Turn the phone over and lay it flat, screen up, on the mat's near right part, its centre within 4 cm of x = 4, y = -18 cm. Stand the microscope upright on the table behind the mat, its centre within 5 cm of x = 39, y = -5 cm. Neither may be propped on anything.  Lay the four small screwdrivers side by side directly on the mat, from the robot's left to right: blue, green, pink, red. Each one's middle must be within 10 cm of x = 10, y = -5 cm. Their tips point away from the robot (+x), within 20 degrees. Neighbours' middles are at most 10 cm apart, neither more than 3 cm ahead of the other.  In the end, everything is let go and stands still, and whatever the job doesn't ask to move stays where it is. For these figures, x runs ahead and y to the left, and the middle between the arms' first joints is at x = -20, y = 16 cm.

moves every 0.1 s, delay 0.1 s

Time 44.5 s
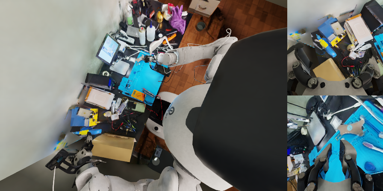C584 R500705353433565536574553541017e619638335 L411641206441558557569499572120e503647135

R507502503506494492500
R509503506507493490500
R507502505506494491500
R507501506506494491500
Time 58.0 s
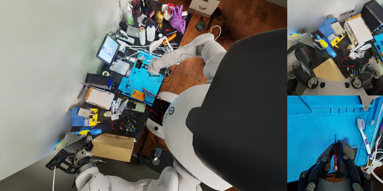C584 R513717337490593536535470589007e591644342 L411641206441558557569499572120e503647135

R497502489497502500494
R497502490
R498501493
R498502494499501500494e495498502
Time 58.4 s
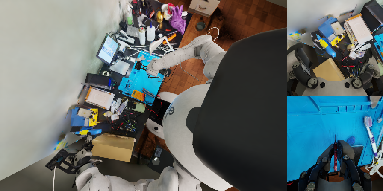C584 R512717333490594533537473589007e590645342 L411641206441558557569499572120e503647135

R498504494e495498502
R498504496499500500494
R499503497
R499503497
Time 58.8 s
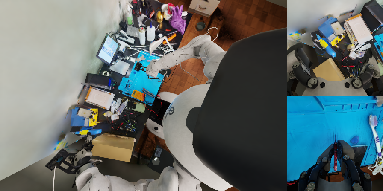C584 R512719331491594532538474589007e588645342 L411641206441558557569499572120e503647135

R498504497
R499505497
R499505498
R500505499
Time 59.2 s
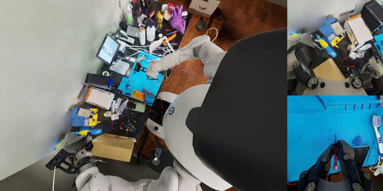C584 R511720330491594531538474589007e588646341 L411641206441558557569499572120e503647135

R500505499
R500505498
R500505498
R500505498
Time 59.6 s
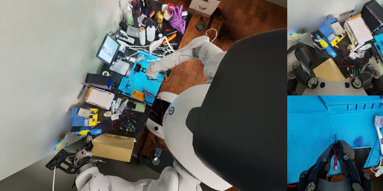C584 R511721329491594531538474589007e587647341 L411641206441558557569499572120e503647135

R500505499
R499505499
R500505499
R500506498
